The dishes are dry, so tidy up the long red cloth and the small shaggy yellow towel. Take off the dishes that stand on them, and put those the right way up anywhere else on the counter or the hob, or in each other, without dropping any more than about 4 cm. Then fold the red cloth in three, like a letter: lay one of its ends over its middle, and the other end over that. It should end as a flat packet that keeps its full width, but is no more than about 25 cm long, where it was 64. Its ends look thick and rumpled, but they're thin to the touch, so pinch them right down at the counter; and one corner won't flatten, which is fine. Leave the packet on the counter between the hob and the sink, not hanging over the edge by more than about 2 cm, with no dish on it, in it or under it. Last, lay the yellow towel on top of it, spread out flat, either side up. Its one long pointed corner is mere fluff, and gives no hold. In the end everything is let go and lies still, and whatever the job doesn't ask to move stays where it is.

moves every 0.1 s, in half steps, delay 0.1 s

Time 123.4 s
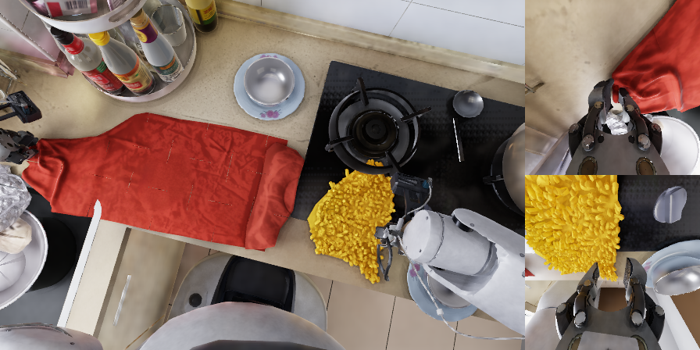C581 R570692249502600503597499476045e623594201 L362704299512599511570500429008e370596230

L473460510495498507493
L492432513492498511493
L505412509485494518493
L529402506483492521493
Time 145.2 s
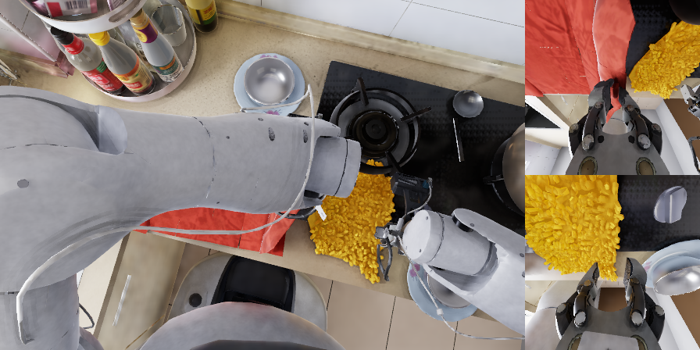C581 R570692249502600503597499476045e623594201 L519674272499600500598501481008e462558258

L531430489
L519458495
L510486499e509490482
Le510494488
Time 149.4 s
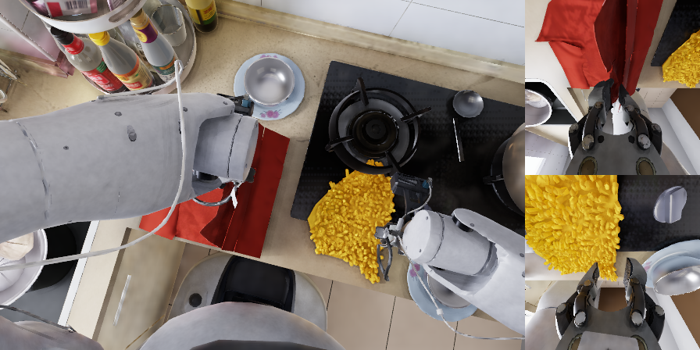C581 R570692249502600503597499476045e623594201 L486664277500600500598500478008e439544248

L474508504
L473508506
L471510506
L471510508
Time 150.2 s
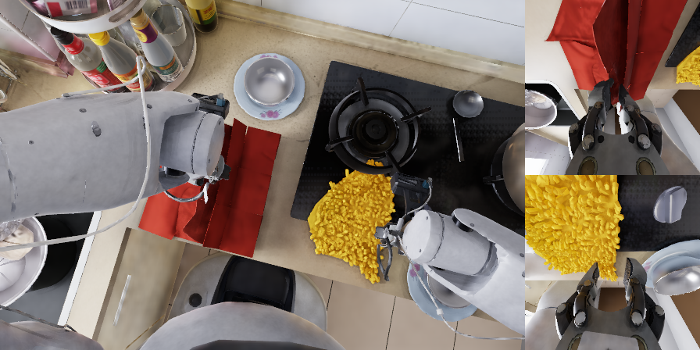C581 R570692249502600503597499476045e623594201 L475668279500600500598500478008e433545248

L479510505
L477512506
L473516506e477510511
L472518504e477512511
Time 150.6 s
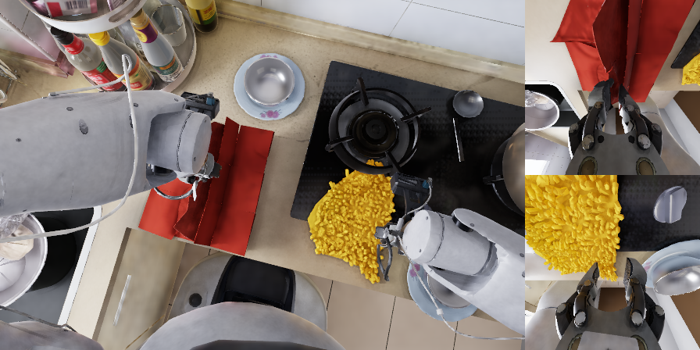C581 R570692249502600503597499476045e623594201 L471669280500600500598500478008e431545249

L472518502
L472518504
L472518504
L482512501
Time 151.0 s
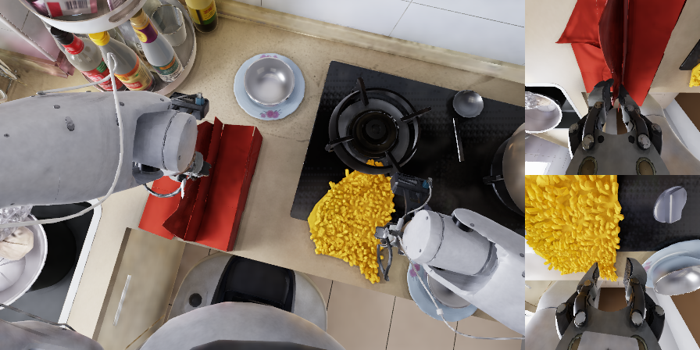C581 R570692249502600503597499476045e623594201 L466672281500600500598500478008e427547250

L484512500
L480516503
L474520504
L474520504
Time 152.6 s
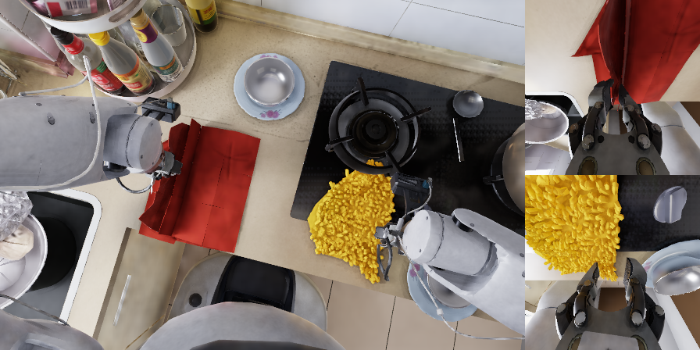C581 R570692249502600503597499476045e623594201 L450685284500600500598500478008e420554256

L482522503
L486520502
L490514500
L490512500
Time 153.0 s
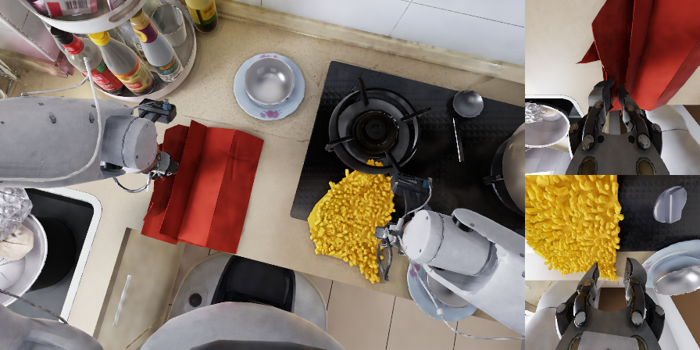C581 R570692249502600503597499476045e623594201 L447689285500600500598500478008e420556258

L490514501
L490516501
L492516501
L492514499
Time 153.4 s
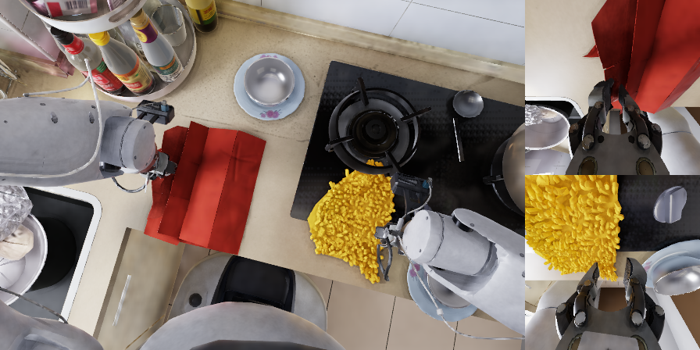C581 R570692249502600503597499476045e623594201 L445691285500600500598500478008e419557259

L492512499
L492510501
L492510501
L494510501
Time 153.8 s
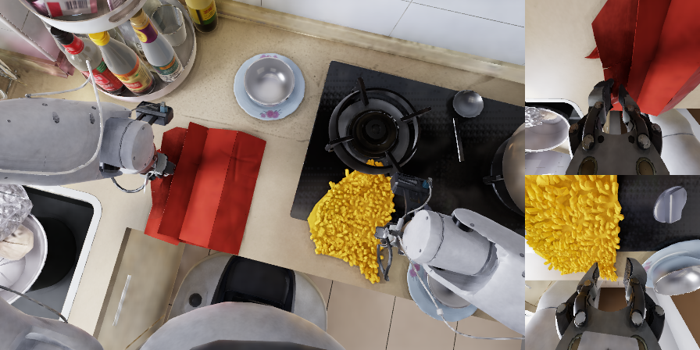C581 R570692249502600503597499476045e623594201 L444693285500600500598500478008e419559260

L494510501
L496510501
L496510501
L496510499
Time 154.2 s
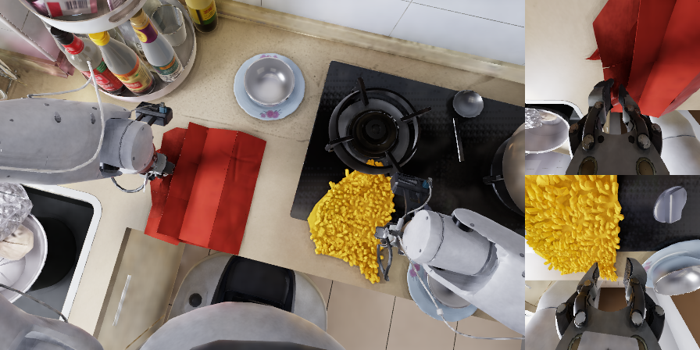C581 R570692249502600503597499476045e623594201 L444695285500600500598500479008e419560261

L494510501e489512506
L494512501e489512506
L496510501
L496510499
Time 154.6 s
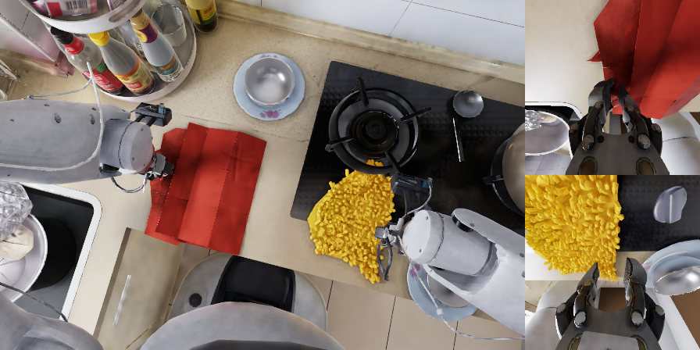C581 R570692249502600503597499476045e623594201 L443696285500600500598500479008e418561262

L498508500
L498504500
hold
hold
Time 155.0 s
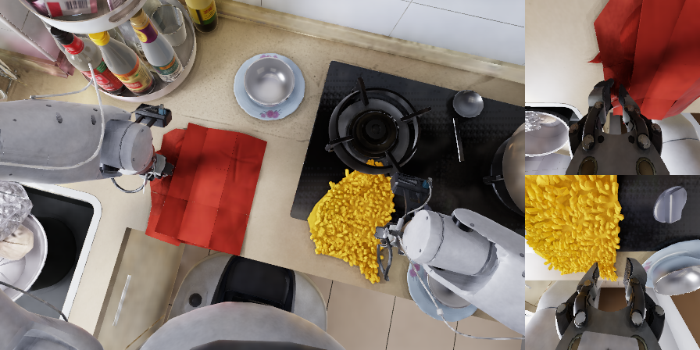C581 R570692249502600503597499476045e623594201 L443697285500600500598500479008e418562263

hold
hold
hold
hold
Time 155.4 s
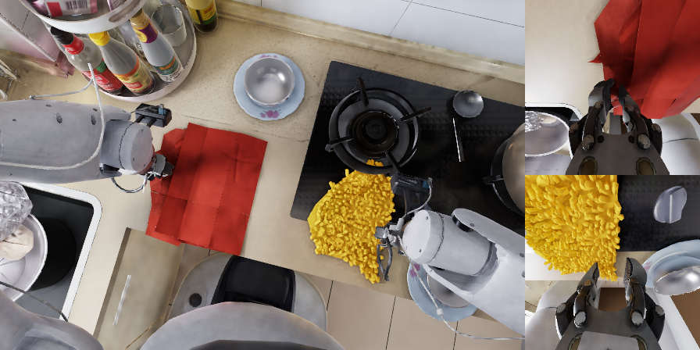C581 R570692249502600503597499476045e623594201 L442697285500600500598500479008e417562263

hold
hold
hold
R500506502
R500512502
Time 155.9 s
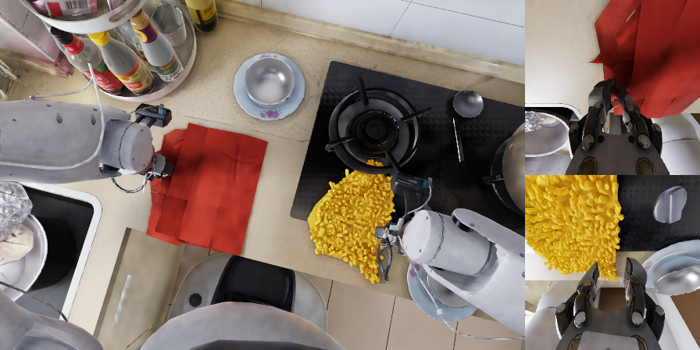C581 R570692249502600503597499476045e623594201 L442697285500600500598500479008e417562263

R498516502500498502500
R498516502e494486511
R500516502e490480516
R504508501
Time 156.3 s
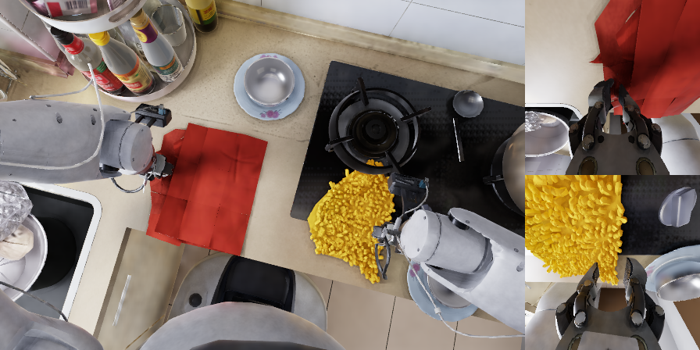C581 R570695249500600503597500477045e623594202 L442697285500600500598500479008e417562263

R502508502
R500512502
R500516500e488482516
R500516500e487476518
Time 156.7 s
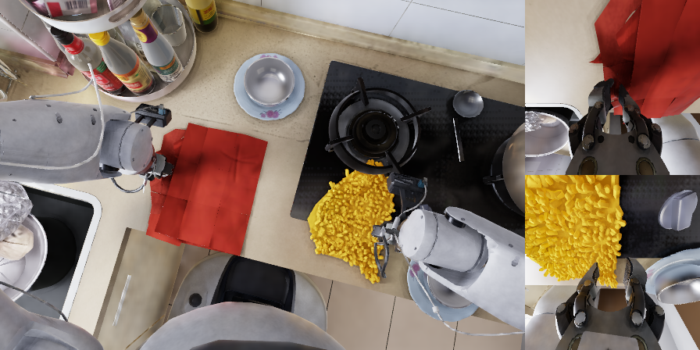C581 R570697250501600503597500477045e622593204 L442697285500600500598500479008e417562263

R507514503502500498500
R502508502
R500508498e488482514
R500510498e485476518
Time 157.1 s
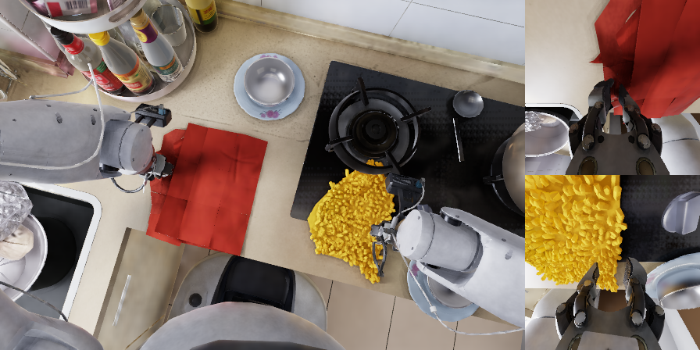C581 R570699250501600504597500476045e620590207 L442697285500600500598500479008e417562263

R504510501
R504510501
R500500500
R500500500
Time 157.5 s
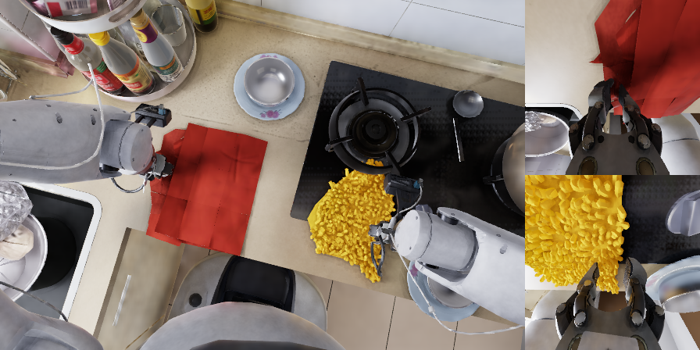C581 R570700250501600504597500476045e618588209 L442697285500600500598500479008e417562263

hold
hold
R500502500500500500460
R500502500500500500460
R502500498500500500466
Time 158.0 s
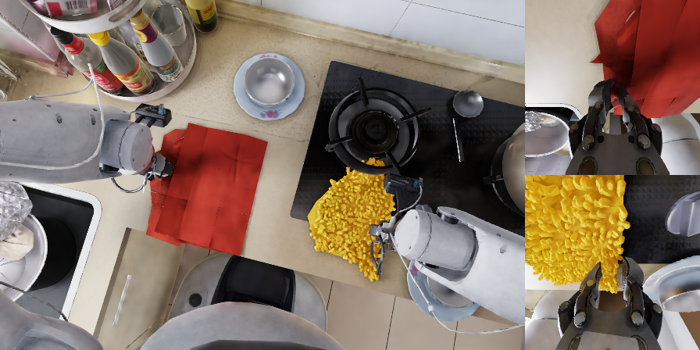C581 R570700250501600504597500476026e618588209 L442697285500600500598500479008e417562263

R501502496500500500483
R499502496500500500492
R500500498500500500492
R502500498498500500492
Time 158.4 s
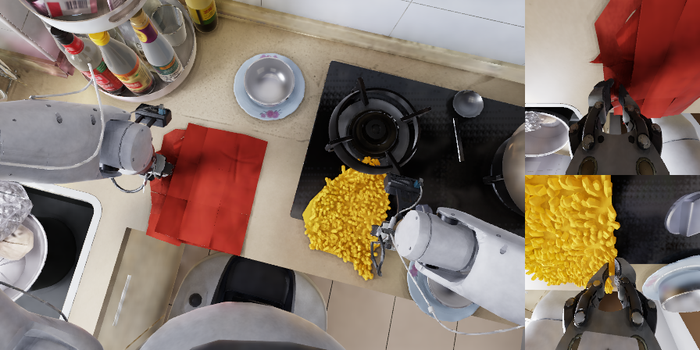C581 R570700250501600504597500477009e618588209 L442697285500600500598500479008e417562263

hold
hold
hold
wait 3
R495496491 L500500500502500500538
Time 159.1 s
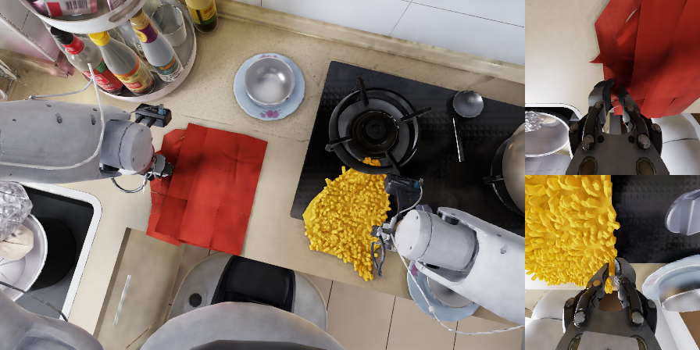C581 R570700250501600504597500476009e618588209 L442697285500600500598500479008e417562263

R491490481 L500500500502500498538
R490486473 L500500498502500498529
R490486475e491470495 L500500500504500497510
R489484479e484460502 L502500500503500495500
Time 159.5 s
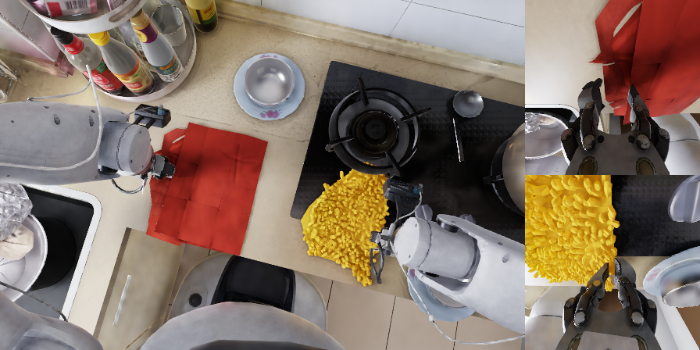C581 R569699246501600503597500476009e619587207 L442698285501600501598499479044e417562262

R491480483
R487480484 L500498502503500495500
R485480482e486468498 L502500502505500493500
R488486490e479460507 L500500498
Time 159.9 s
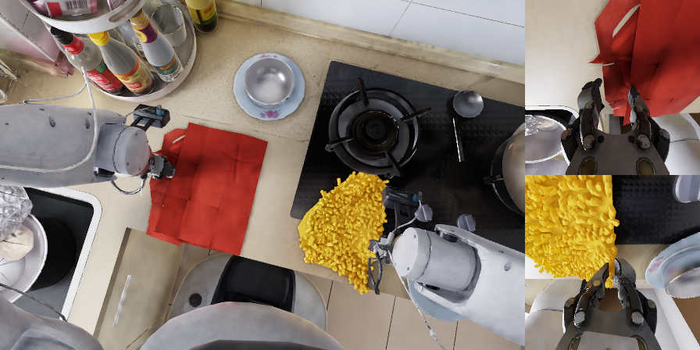C581 R566695242501600503597500476009e617581207 L442698285504600503598497479045e415562261

R479468493 L498470498503500495500
R463448493 L498442502505502493500
R440434507e465450509 L489430506505500491500
R432430518504498501492e450438518 L477432506505500491500
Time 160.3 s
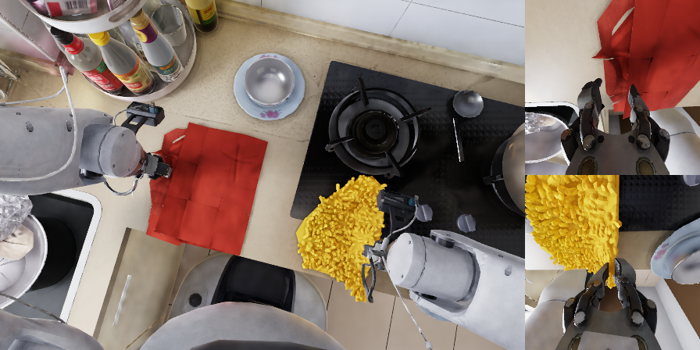C581 R560688240501600502597500475009e613575207 L442690285507600505597494478045e412557256

R450448520504494501492 L473454508505500493500e460478447
R470468513504496501492 L477476506503500495500e467492467
R477478508e464460501 L482486503
R479478507502498502492e456452501 L482486503503500495500
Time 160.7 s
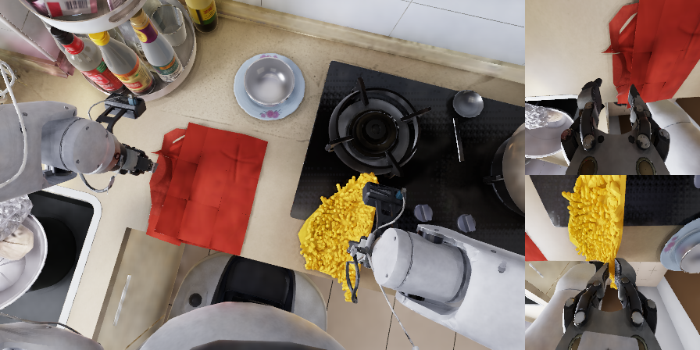C581 R551679242498600503597502476009e606567210 L437682286510599506597491478045e406553247

R485478510 L481486505
R481480509 L480486501
R477478509500498502492e461464498 L480486503501500496500
R481482507e458460492 L484488504
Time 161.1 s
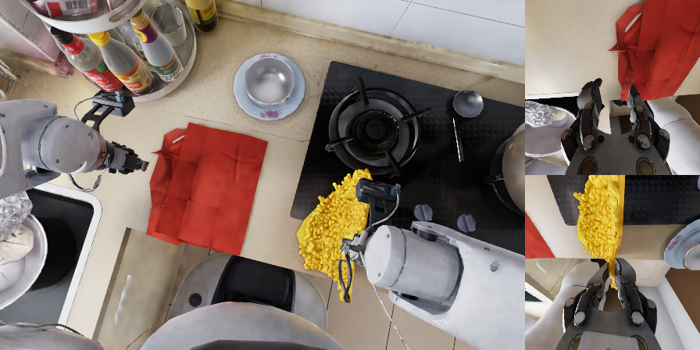C581 R547675244497600504597504477009e600560210 L433679286512599507597490477045e404551243

R489482508 L481490505
R483482507502500502492 L478490503
R477480508 L476488504504498497500
R477480508e464472491 L476488504
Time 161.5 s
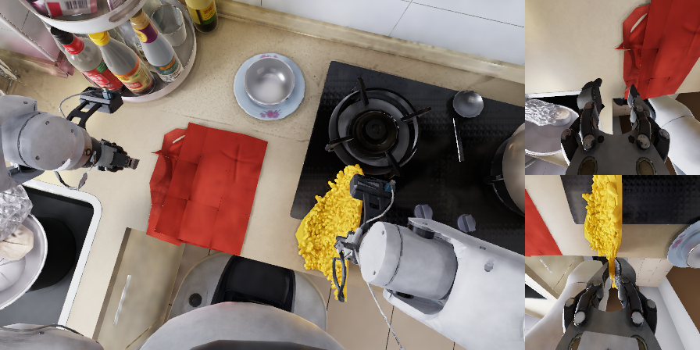C581 R543671245496600504597505477009e594555209 L428677287513599508597489478045e403550240

R477480508500498502492e458468490 L476488504501500496500
R481480509 L476488504
R479480507502500502492 L474488504502500498500
R481482507 L480490503e483502480
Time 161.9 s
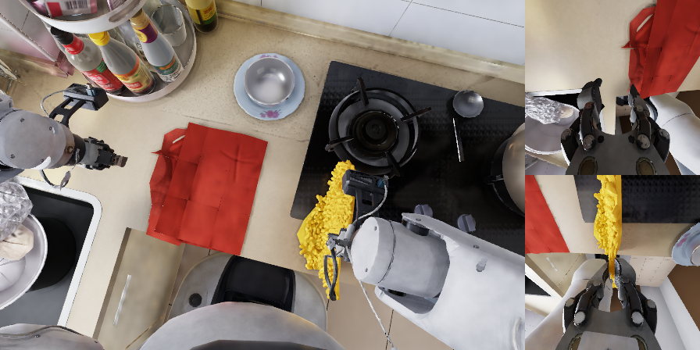C581 R539667246495600505597506477009e588551208 L423675288514599509597488478045e401549236

R481482507500498502492e474484492 L478492503503500495500e481504483
R477482508e471482492 L479492505503500495500
R477482509502500502492 L475490506
R475482508 L476490504502500498500
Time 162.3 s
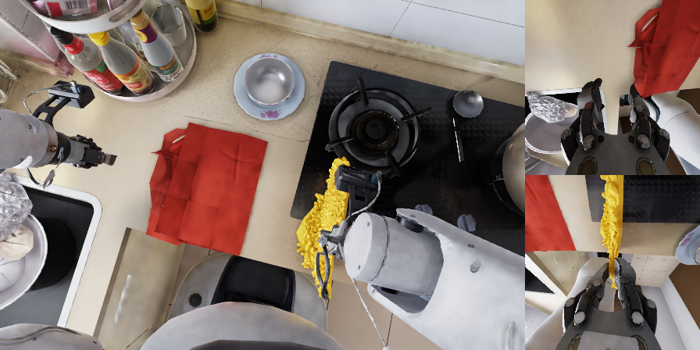C581 R534664248493600505597508478009e585548207 L419673288516598510597487478045e399549233

R475482508 L474490504
R475482508500498502492 L474492504501500496500
R475482506e474486492 L474492504
R479484505e472484490 L478494503
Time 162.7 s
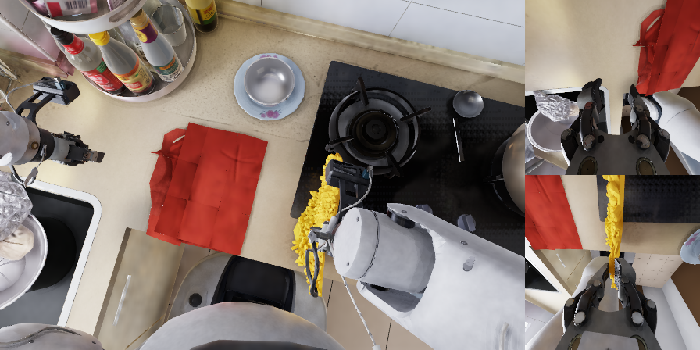C581 R530661249491600505597509478009e582547207 L413670289517598510596485477045e398549231

R479486509502498502492 L478492503504500497500
R475484508 L476494504e483506484
R473484506 L474494504
R475484506500498502492 L479494505501500496500
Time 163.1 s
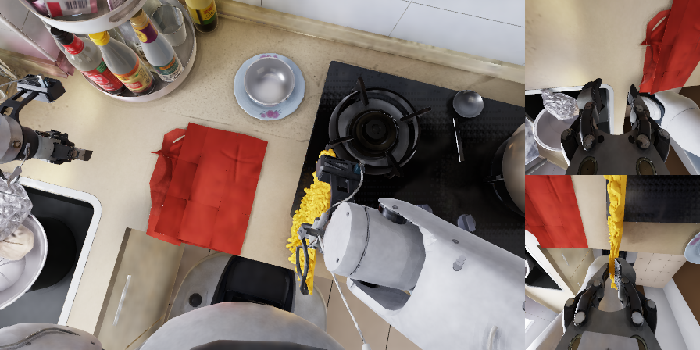C581 R525658251490599505597511478009e578545206 L408669290518598512596485477045e396549229

R475484508 L476494504
R475484508501500504492e474488492 L474494504501500496500
R473484506e472488490 L474494504
R481486507 L476496504
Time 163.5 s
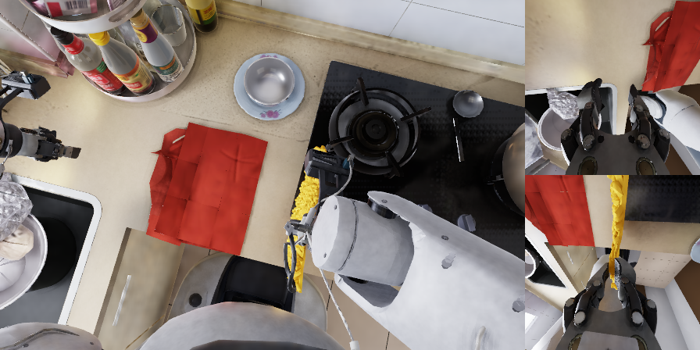C581 R520655252488599505597513479009e575544206 L403667291520597512596483477045e395550228

R479486507502498502492 L478494503502500498500
R475484506 L478494503
R473484506 L474494504501500496500
R473484506500500502492 L474496502
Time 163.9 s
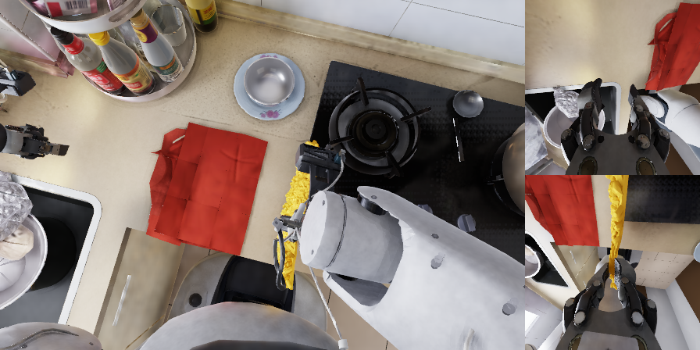C581 R516652254487599506597514479009e572543206 L398666292521597513596482477045e394551227

R473484506e475492494 L472496502502500498500
R473484506500498502492e473492492 L476494504503500495500
R475484508 L474494504
R477486506500498502492 L478496501
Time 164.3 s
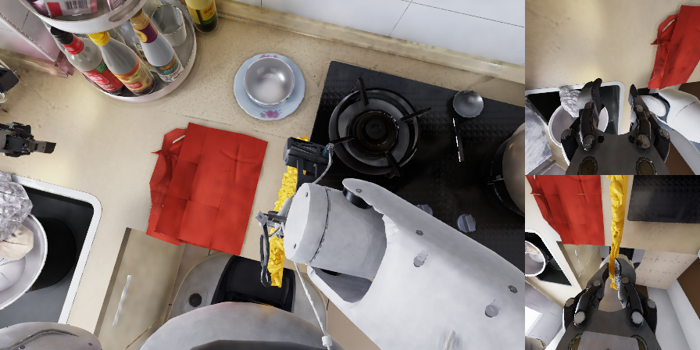C581 R511649255486599506597515479009e567542206 L393664293523596514595481477045e392552226

R475490506501500504492 L490500501
R473492506
R473492506e474496500 L502504498
R471492506500498502492e471496498 L502502498
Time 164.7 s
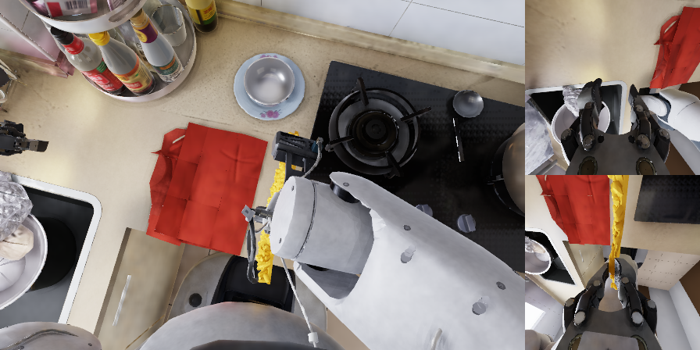C581 R506647256484598507596517479009e565542206 L390663293523596514595481477045e392552226

R471492508 L504502497
R471490506500498502492
R468490505
R476494504500500502492
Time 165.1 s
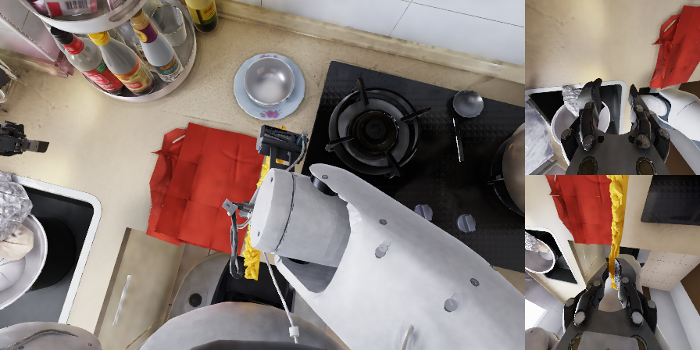C581 R501645258483598507596518480009e560542207 L390664293523596514595480477045e392552226

R476498504
R472500504501498504492
R468500505
R469498507e472502502
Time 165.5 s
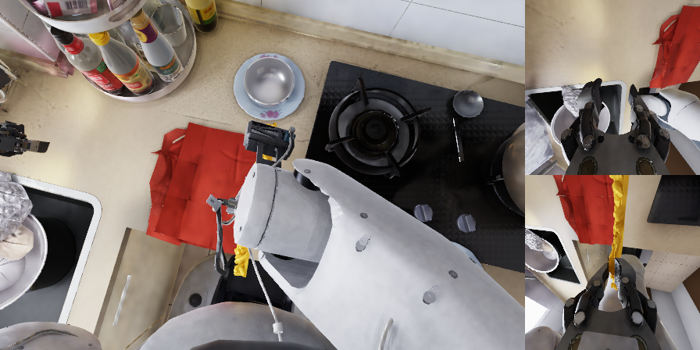C581 R496644260481598508596520481009e557542208 L391664293523596514595480477045e391552226

R469498507e472502502
R471498508500500502492
R471498506
R474500504500498502492
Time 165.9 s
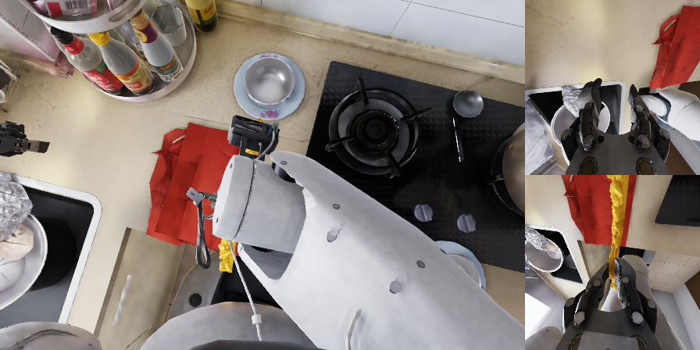C581 R490644262480598508596521481009e553543209 L391664293523596514595480477045e391552226

R472500504
R482500501e502508516 Le495504497
R480500501500500502492
R484500500e511508517 Le498502498
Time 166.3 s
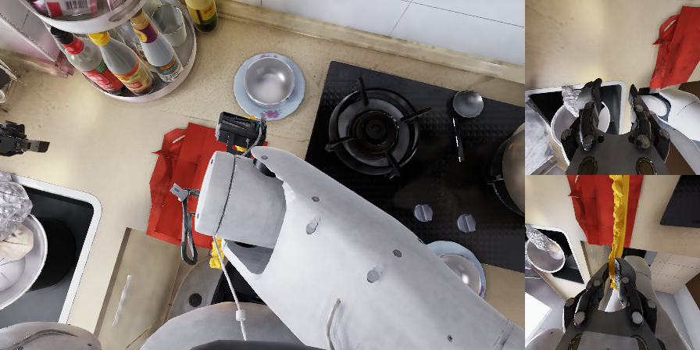C581 R486644263479598508596522481009e551544212 L391664293524596514595480477045e391552225

R480500503
R472498504499498504492
R480498501e500508512 Le498502500
R480500501
